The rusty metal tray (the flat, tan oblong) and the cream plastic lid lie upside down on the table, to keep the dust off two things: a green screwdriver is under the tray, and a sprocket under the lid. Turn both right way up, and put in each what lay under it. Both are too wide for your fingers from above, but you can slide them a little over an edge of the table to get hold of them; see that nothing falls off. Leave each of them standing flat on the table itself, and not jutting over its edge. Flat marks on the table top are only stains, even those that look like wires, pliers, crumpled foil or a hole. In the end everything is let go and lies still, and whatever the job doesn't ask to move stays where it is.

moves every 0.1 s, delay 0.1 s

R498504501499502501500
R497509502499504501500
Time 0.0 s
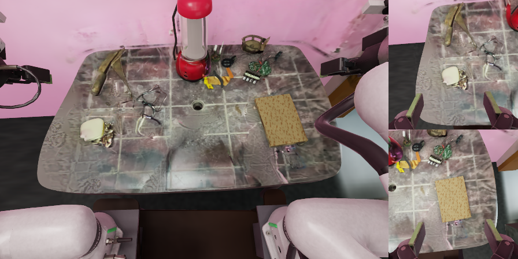C566 R592618342498588547600501501091e581573193 L401616338498587549600501501091e419575188

R493521504497511503500
R489532507495517504500
R486541510494521505500
R487546512493524505500
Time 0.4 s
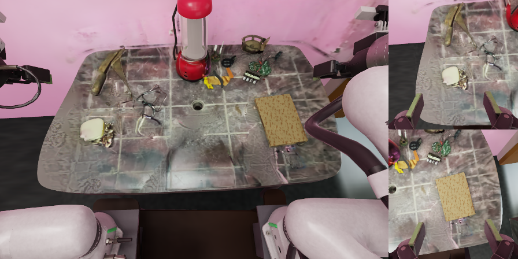C566 R589624342500590544600504492091e580572194 L401616338498587549600501501091e419575188

R493535511495518503500
R494535512495519504500
R492536512495521505500
R494528510496517504500
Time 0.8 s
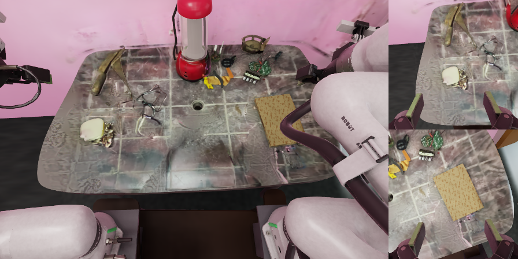C566 R586634343504592539597506476091e576567199 L401616338498587549600501501091e419575188

R492533511495518504500
R491537512495520504500
R493530510496517504500
R492534511495518504495
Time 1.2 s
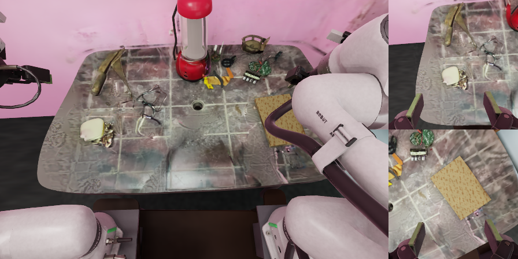C566 R582645345507594533590509457091e572561207 L401616338498587549600501501091e419575188

R490537512495520505495
R492529511496517504495
R491534512495518504500
R489537513495520505500
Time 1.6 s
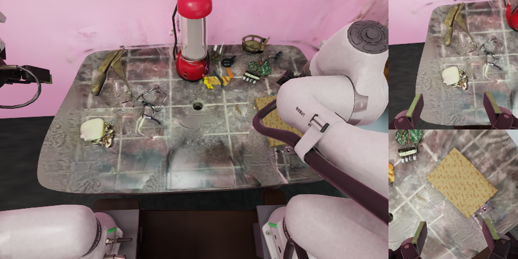C566 R580653346508596527582509444086e570557215 L401616338498587549600501501091e419575188

R491528512496517504500
R489532514495518505500
R487536515495520506500
R489528514496516505500
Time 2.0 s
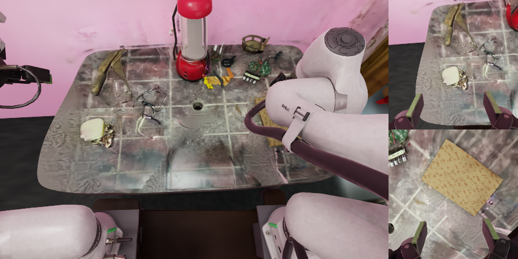C566 R577664348509597521570509429086e568552226 L401616338498587549600501501091e419575188

R487533515495518506500
R486537516494520506500
R488530514495517505500
R486535515495518506500
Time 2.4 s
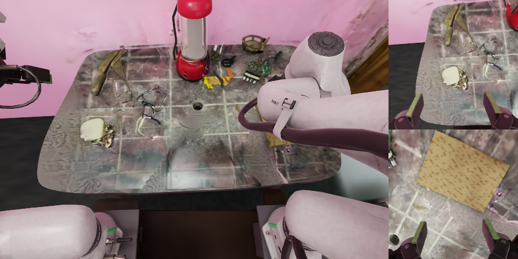C566 R573673349508599515557508418086e568549239 L401616338498587549600501501091e419575188

R485538516495520506500
R488530514496516505500
R488532514495516505495
R489530514495516504495
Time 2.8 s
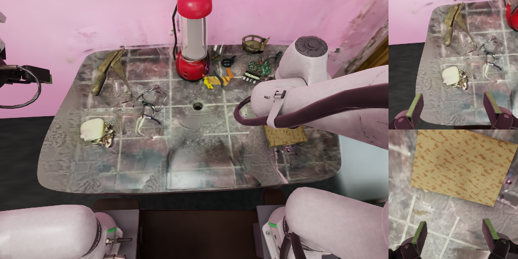C566 R570683351506599509542506409085e570548252 L401616338498587549600501501091e419575188

R490529514496516504500
R491523513497512503500
R492521512497510503500
R493518511498509503500
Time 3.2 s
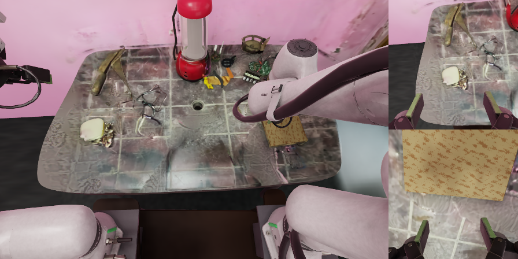C566 R567690352504600504529503404080e573548263 L401616338498587549600501501091e419575188

R494516510498508503500
R495514509498507502500
R496512509499507502500
R496510509499506501500
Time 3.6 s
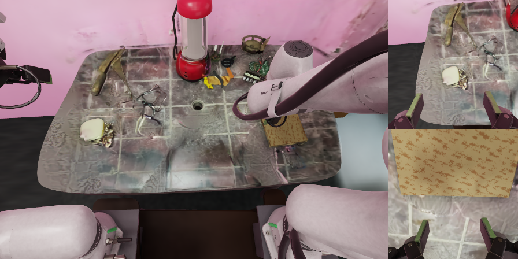C566 R566695353501600501522501403080e576549269 L401616338498587549600501501091e419575188

R496510508499505501500
R496510508499505501500
R497509508500505501500
R498506507500504501500
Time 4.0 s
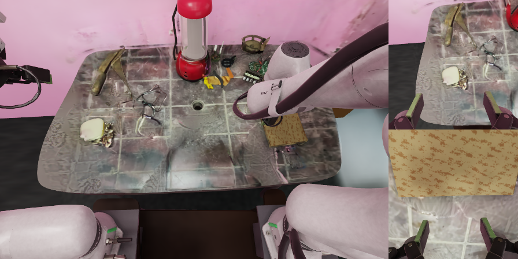C566 R564697354501600500518500402081e578549273 L401616338498587549600501501091e419575188

R500504507
R501502506
R501501506
R501501506
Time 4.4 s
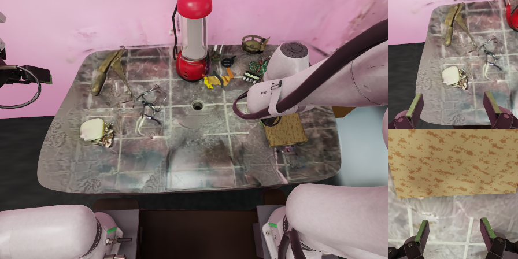C566 R564698354500600500516500401081e578550275 L401616338498587549600501501091e419575188

R500501505
R500501503
hold
hold
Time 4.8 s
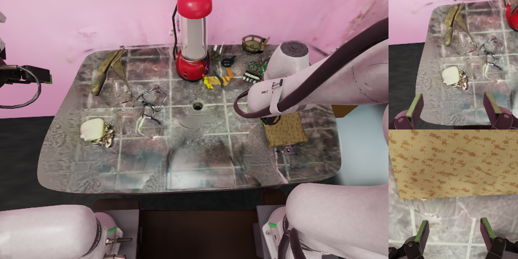C566 R564698356500600500515500401081e579550276 L401616338498587549600501501091e419575188

hold
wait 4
R500505500
R500511499
R500526499
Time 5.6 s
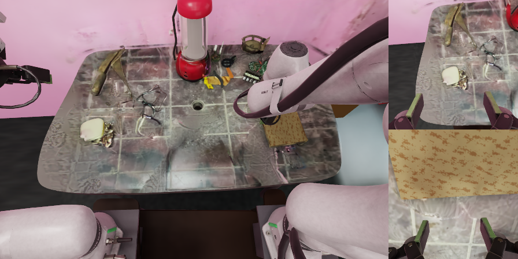C566 R564699356500600500515500401081e580551277 L401616338498587549600501501091e419575188

R500540498
R500537497
R499537497
R499533499
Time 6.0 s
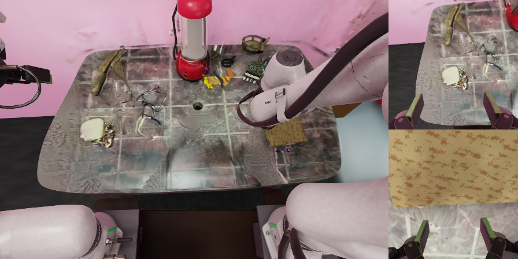C566 R565707355501600501515501401081e583553284 L401616338498587549600501501091e419575188

R504524503
R510517505499501500500
R520509508500504500500
R529505510500506500500
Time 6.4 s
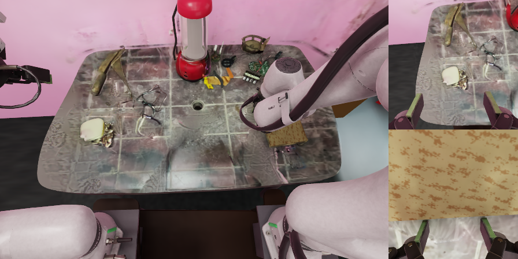C566 R566713355500600500514500401081e587557291 L401616338498587549600501501091e419575188

R538502511500509500500
R545502512500511500500
R550502510499511500500
R551502508499509500500
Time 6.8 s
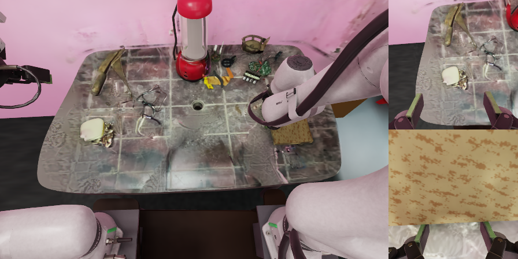C566 R576714359500600501505501400081e590557292 L401616338498587549600501501091e419575188

R551502504499505501500
R551502501
R551502499
R551502498
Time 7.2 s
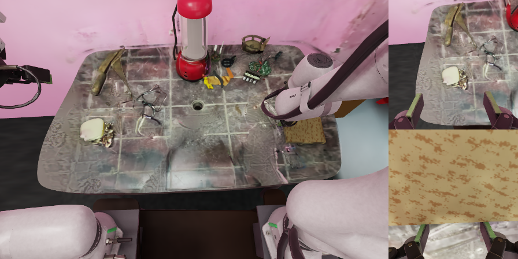C566 R591714361500600501498502400081e595558292 L401616338498587549600501501091e419575188

R549502498
R547502497
R541502497
R536502497
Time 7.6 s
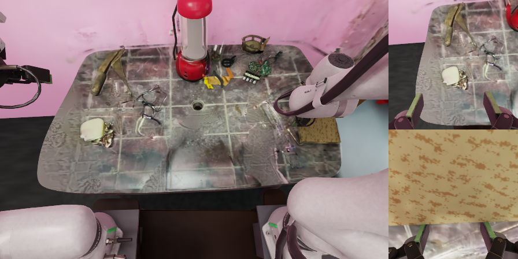C566 R606714361500600502497502400081e599559291 L401616338498587549600501501091e419575188

R526501497
R519501497
R511500497
R507498497
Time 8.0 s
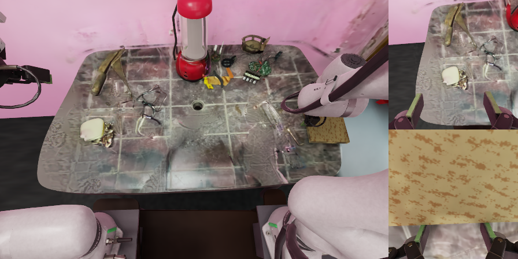C566 R613714361500600502497502400081e602559291 L401616338498587549600501501091e419575188

R504488497
R503478497499497502500
R508470497504492505500
R514464496509487507500
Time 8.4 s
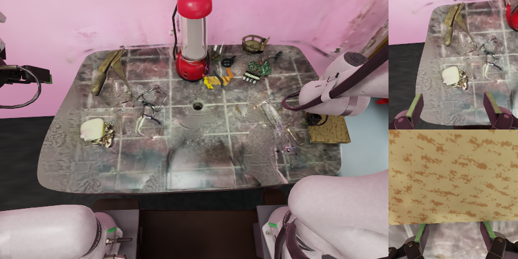C566 R614713362498600503498503400081e602559289 L401616338498587549600501501091e419575188

R521464492512483509500
R525467487514481509500
R527474485515480510500
R527479484516480510500
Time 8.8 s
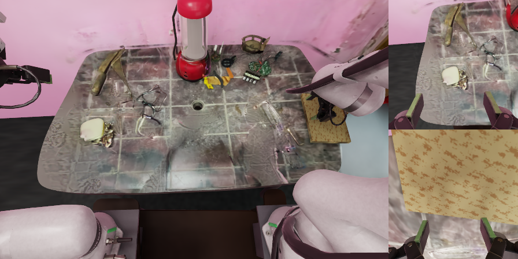C566 R620703364487598515510516402081e604555281 L401616338498587549600501501091e419575188

R528485483516479511493
R529489484516479511493
R530491488517479512491
R530492492518479513500
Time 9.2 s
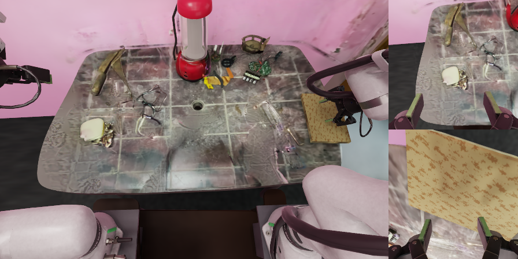C566 R630700358474593525526532409073e608555275 L401616338498587549600501501091e419575188

R530494496519479514493
R530496498520480515500
R531497499521480515493
R532498499521480515500
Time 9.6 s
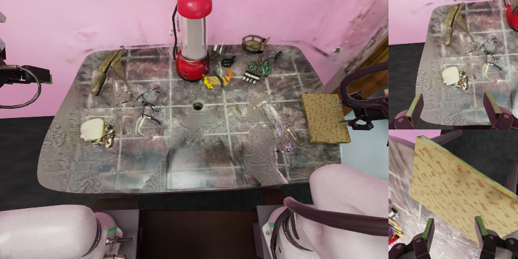C566 R641697354458585533537549421065e617557269 L401616338498587549600501501091e419575188

R534498498521480515493
R534499497520480515500
R533501498520480515495
R531503498520479515500
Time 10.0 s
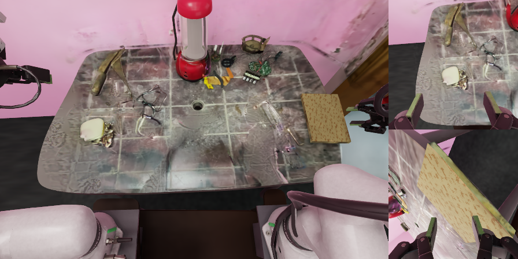C566 R651696351441572537542567439058e631566264 L401616338498587549600501501091e419575188

R525507500521479515500
R521511502521479515500
R513511504516485511500
R509513505514486510500
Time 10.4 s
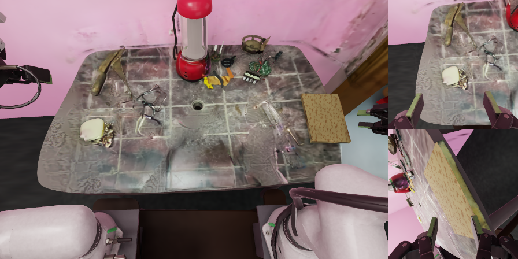C566 R659697349426557536542581459056e645579261 L401616338498587549600501501091e419575188

R505512504513487509500
R504509502513486509500
R503507503510489506500
R503507503509490506500
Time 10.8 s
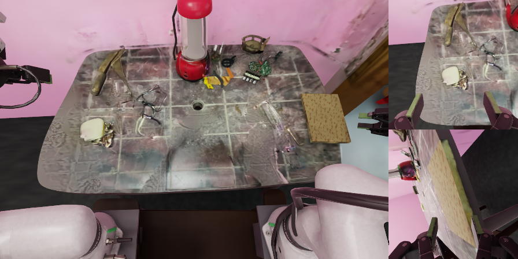C566 R661701349418546534538588472056e653591261 L401616338498587549600501501091e419575188

R502507503509490505500
R502507502510489506500
R502507502509490505500
R501507502508491504500
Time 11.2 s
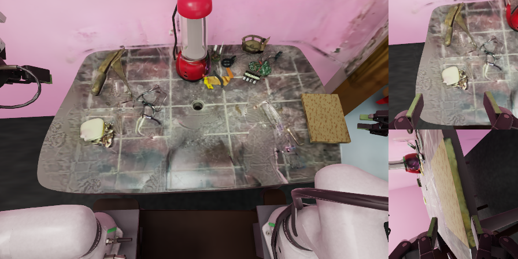C566 R663703349414539531535592481056e656599262 L401616338498587549600501501091e419575188

R500506502507491504500
R499504502505493503500
R499502502504494502500
R498500502503495501500
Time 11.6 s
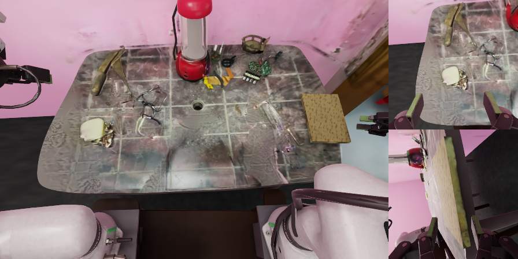C566 R663704349411535529533594486056e658605263 L401616338498587549600501501091e419575188

R497499501503495500500
R496499501502496500500
R496499501502496500500
R496499501502496500500
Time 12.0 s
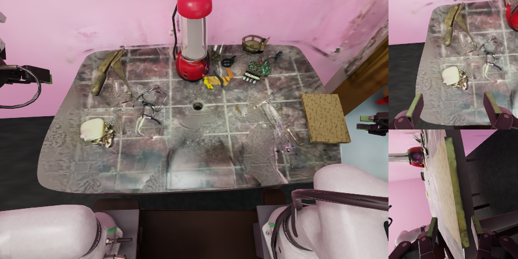C566 R664705349410534528532594488056e659607264 L401616338498587549600501501091e419575188

R497499502
R499498502
R500498501
R501498500
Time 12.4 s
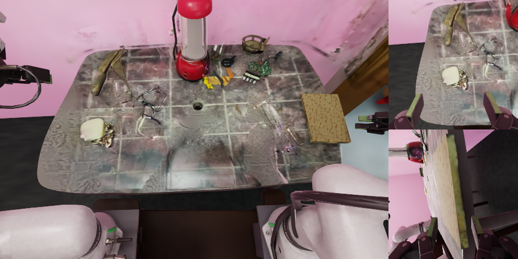C566 R663705349409535525533594491056e658607266 L401616338498587549600501501091e419575188

R501498500
R500498500
R499498500
R499498500
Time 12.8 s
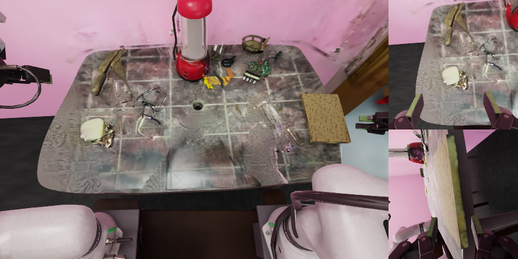C566 R663705349409534525533594491056e658607266 L401616338498587549600501501091e419575188

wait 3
R498500500500501502500
R496502501501501505500
R492508503503500511500
R489514505505500517500
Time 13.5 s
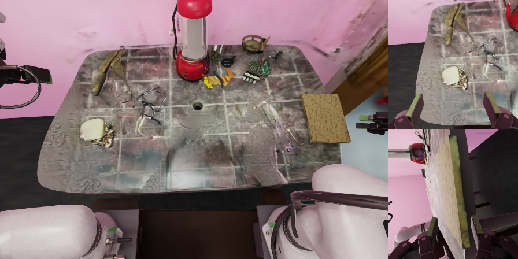C566 R662704349409532526530595491056e659608266 L401616338498587549600501501091e419575188

R488520508506500522500
R489526511507501524500
R488526513506501521494
R488523514505501516494
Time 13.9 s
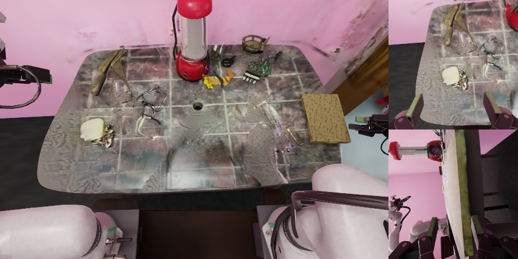C566 R658705349405515526514599496056e661618266 L401616338498587549600501501091e419575188

R487516514503500510489
R486509513501500505494
R489503511501499501493
R491501509
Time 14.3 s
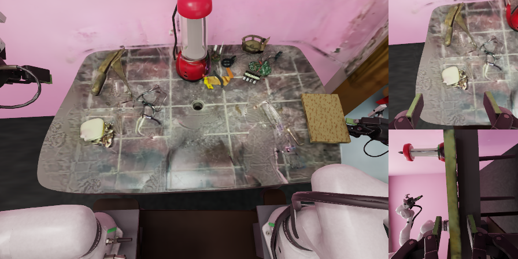C566 R653711352404499528499600500044e661631268 L401616338498587549600501501091e419575188

R494500507
R495502505
R496502504499500499460
R496503503499500499460
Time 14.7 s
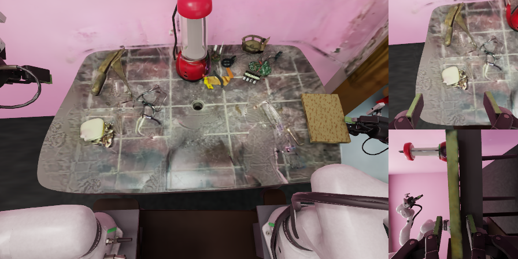C566 R652710353404499527499600500040e661631269 L401616338498587549600501501091e419575188

R496503503499500499461
R497503503499500499472
R498502503499500499482
R499502503499500499482
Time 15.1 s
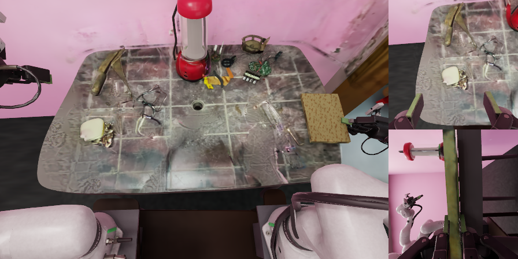C566 R651711353404499527499600500018e661631269 L401616338498587549600501501091e419575188

R499502502499500499482
R499502501
R500497501
R500492500
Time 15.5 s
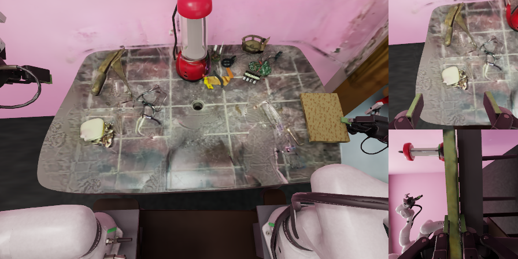C566 R651711354404499527499600500018e661630269 L401616338498587549600501501091e419575188

R498477500
R496462500
R491441501e497445492
R487424500e494433488
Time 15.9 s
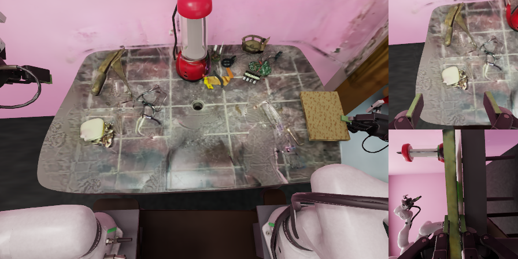C566 R650709355404501527501600500018e661628269 L401616338498587549600501501091e419575188

R484416498
R482413496
R483427494
R485441493
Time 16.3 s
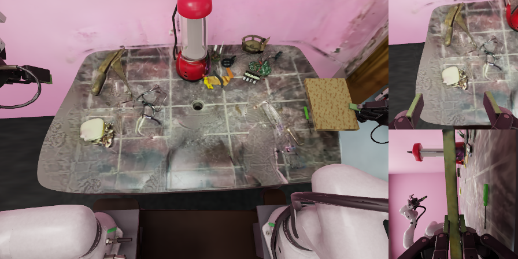C566 R647687358404501527502600501018e659610267 L401616338498587549600501501091e419575188

R490462493480501508490
R494477494462502514490
R498486495444502519490
R500490496434501522490e489485521
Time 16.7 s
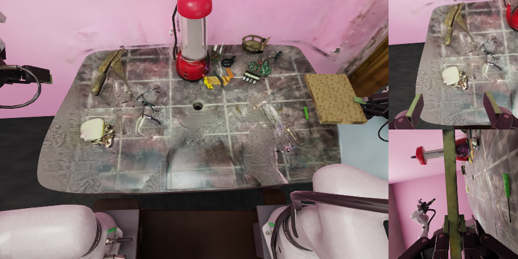C566 R644677357404502527496598479018e656599266 L401616338498587549600501501091e419575188

R500490497428500524490e488485527
R500487497425499525490
R500484498424498525490
R502483498423498525490
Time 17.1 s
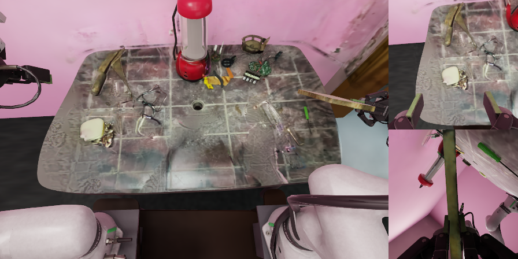C566 R643679357404502529477557421018e653596272 L401616338498587549600501501091e419575188

R503482497423499526490
R503483497423499526490
R503484497423499527490
R502485498422499527490
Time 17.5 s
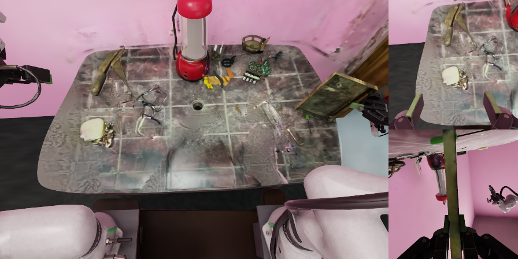C566 R643679357404503529471479407018e650593278 L401616338498587549600501501091e419575188

R502485498422499527490
R502485499422499527490
R502485499426499526490e490499521
R501485499430499525490e491500520
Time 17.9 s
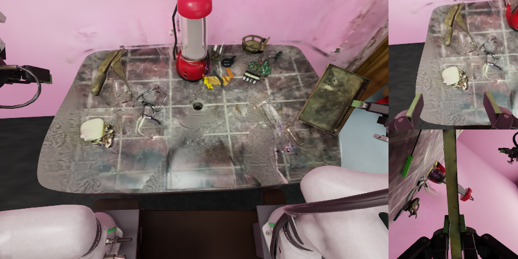C566 R643679356404504529480420444018e648592282 L401616338498587549600501501091e419575188

R501486499452499519490
R500486499473498513490
R501486498488498509490
R501486498494498507490
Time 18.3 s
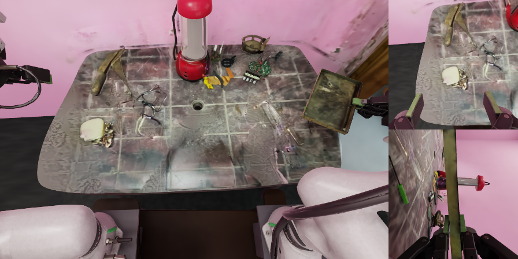C566 R643679357404504529495400497018e645591287 L401616338498587549600501501091e419575188

R502486498497498506490
R501486498498498505490
R501488499500498504490
R501492500500498503490
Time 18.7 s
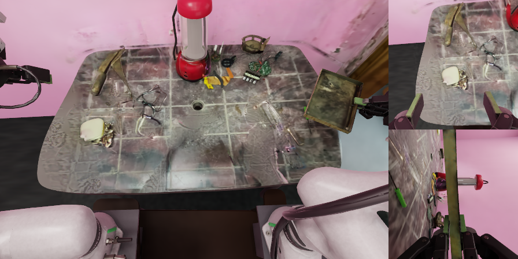C566 R644676356404502529498400501018e645591287 L401616338498587549600501501091e419575188

R500496500
hold
R500503500
R500504500
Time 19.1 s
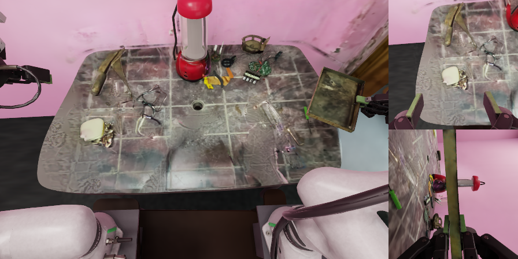C566 R644674356404500527500400501018e645591287 L401616338498587549600501501091e419575188

R500503500
R501503500
hold
hold
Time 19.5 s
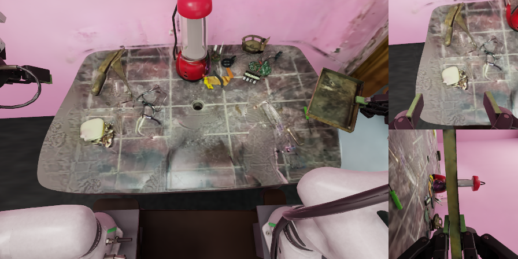C566 R644675356404500527500400501018e645592287 L401616338498587549600501501091e419575188

hold
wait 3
R492502498500498498490
R484504497500496497490
R469508495499493494490
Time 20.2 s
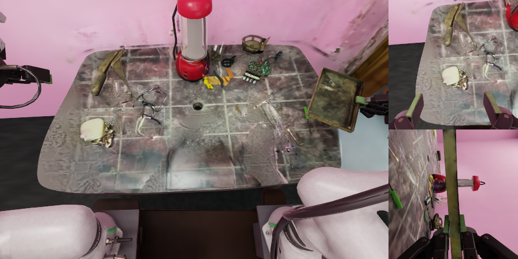C566 R644675356404500527500400501018e645592288 L401616338498587549600501501091e419575188

R457511492498490491490
R449514490498488489490
R445513488498487487490
R444511486498487486490
